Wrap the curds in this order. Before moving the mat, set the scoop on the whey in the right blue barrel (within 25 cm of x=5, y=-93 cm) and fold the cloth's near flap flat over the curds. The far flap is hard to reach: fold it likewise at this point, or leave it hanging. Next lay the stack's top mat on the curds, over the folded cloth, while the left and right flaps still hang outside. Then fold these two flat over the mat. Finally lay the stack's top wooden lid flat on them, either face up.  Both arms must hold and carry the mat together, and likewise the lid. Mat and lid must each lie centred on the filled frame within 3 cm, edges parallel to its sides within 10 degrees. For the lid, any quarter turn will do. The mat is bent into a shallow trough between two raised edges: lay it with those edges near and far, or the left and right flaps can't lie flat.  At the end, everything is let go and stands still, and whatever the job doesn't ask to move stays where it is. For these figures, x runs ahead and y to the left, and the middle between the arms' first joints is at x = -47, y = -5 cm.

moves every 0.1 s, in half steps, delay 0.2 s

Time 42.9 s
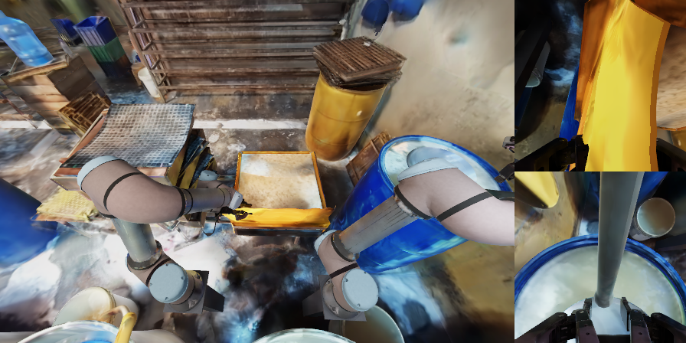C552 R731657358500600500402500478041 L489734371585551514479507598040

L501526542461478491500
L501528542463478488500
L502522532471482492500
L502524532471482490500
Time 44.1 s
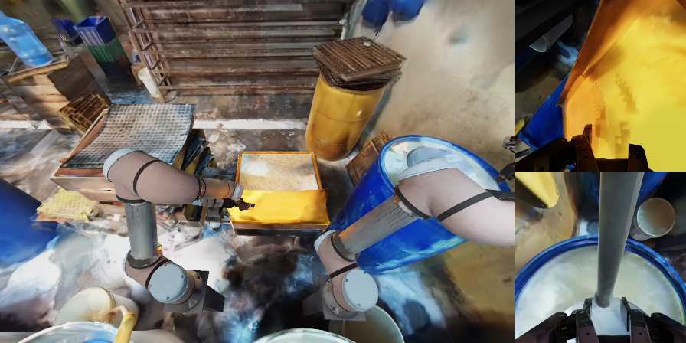C552 R731657358500600500402500478041 L489742384587548514461547579040

L500528526467486490500
L500530528465486490500
L500534530461484489500
L500536532459484491500
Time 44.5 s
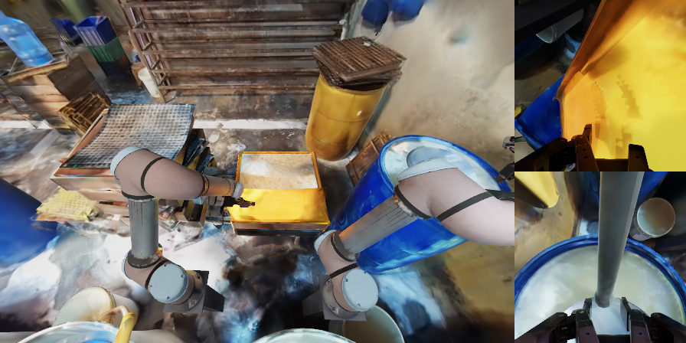C552 R731657358500600500402500478041 L490745387587547513458558570040

L500536532459484491500
L502536532460482497500
L504536532462482502500
L506536532462480506500
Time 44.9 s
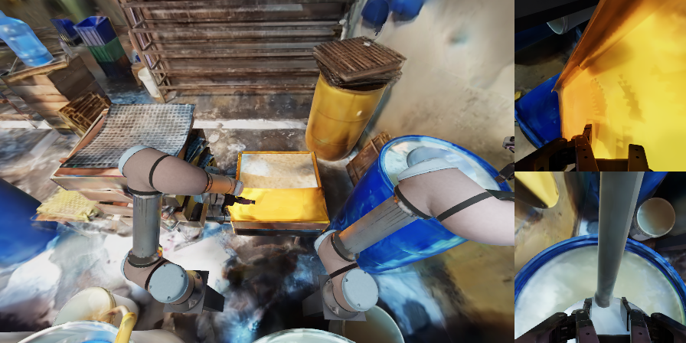C552 R731657358500600500402500478041 L490749391588545512457570556040

L494526526470484508500
L479518521478488507500
L467510514486492505500
L457504511490496505500
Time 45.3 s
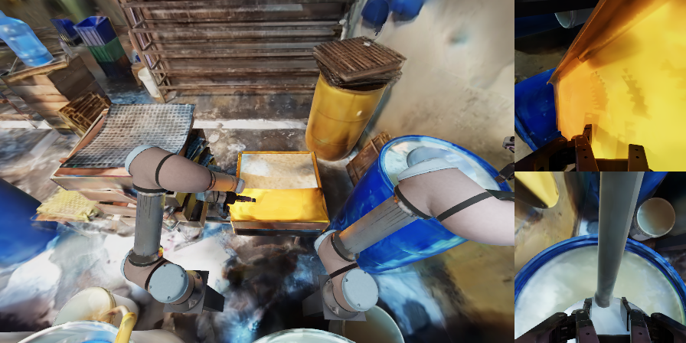C552 R731657358500600500402500478041 L490752395587548511452577542040

L454500507492496503500
L454498505494498502500
L466498502
L470490502
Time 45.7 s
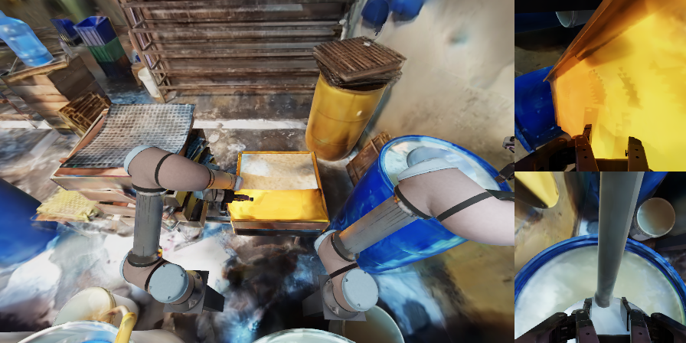C552 R731657358500600500402500478041 L486753396585551511449578537040

L474480502
L474470502
L474462502
L474458502
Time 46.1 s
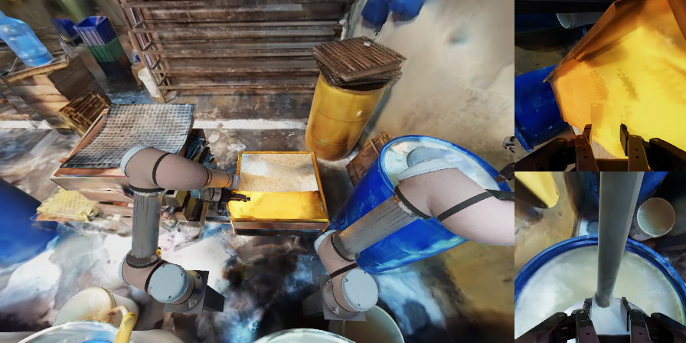C552 R731657358500600500402500478041 L482752396585552511448578535040

L474456502
L474456502
L478462501
L484472501
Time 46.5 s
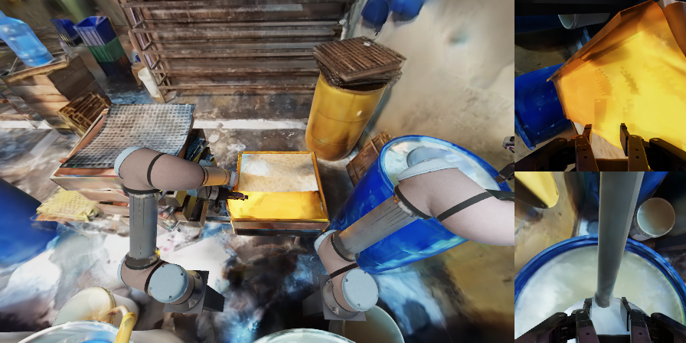C552 R731657358500600500402500478041 L479747397585552511448578535040

L490482501
L494488500
L496494500
L498496500
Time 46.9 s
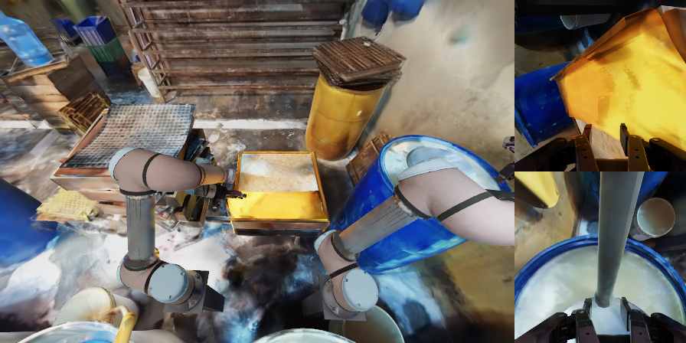C552 R731657358500600500402500478041 L477744397585552511448578535040

hold
hold
hold
hold
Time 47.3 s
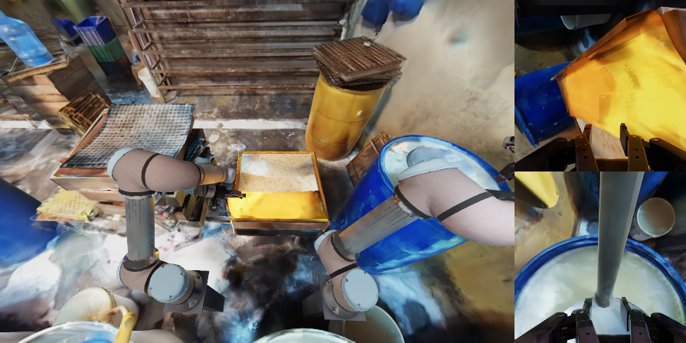C552 R731657358500600500402500478041 L476743397585551511448578535040

L502494504502500502500
L505474512513500507500
L505440520527502516500
L506398530544504527500
L502356532559504536500
L494312530573504545500
L479276523586504552500
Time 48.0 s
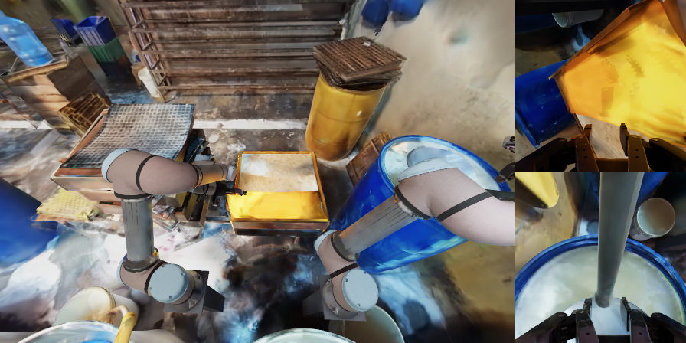C552 R731657358500600500402500478041 L477737399582555516445571543040

L460244509594504556500
L462298501573502545500
L443286484575500547500
L424278469575498547500
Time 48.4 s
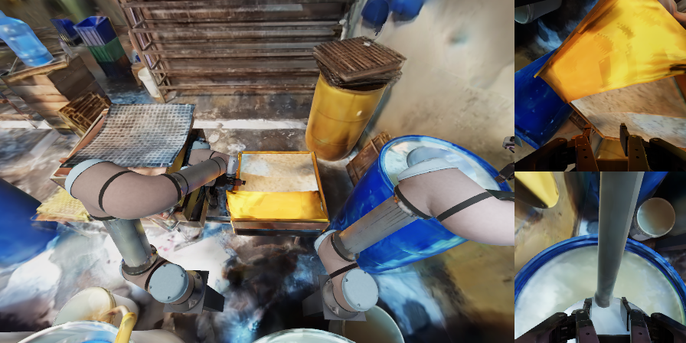C552 R731657358500600500402500478041 L476711403571562534434541564040

L401260452580496551500
L415310457563496540500
L400314446561494540500
L392328441557492538500
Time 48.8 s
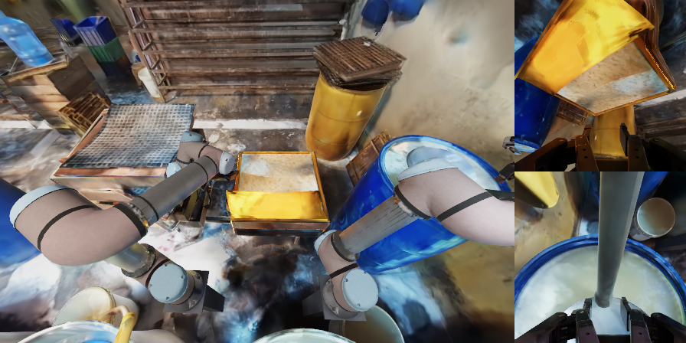C552 R731657358500600500402500478041 L468684400559560554430505571040

L384338438555492536500
L388358439548492533500
L409394452536492526500
L438432466523494517500
